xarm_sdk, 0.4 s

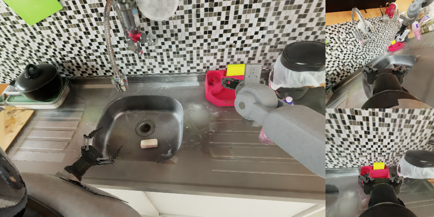R 677 -182 140, 84 16 -52, 20 -98 2, 101. L 302 208 93, 97 -20 -12, -24 -86 -45, 102. Camera 60 -189 704, 53 34 -78, 39 -91 -13
right.set_servo_cartesian([676.6, -182.2, 140.4, 178.1, -58.7, 13.2])
right.set_gripper_position(847)
left.set_servo_cartesian([302.5, 207.9, 92.7, -105.4, -62.3, -88.0])
left.set_gripper_position(849)

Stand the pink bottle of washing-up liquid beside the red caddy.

right.set_servo_cartesian([553.9, -194.8, 127.1, 176.8, -66.1, 6.1])
right.set_gripper_position(784)
left.set_servo_cartesian([302.5, 207.8, 92.7, -105.4, -62.2, -88.1])
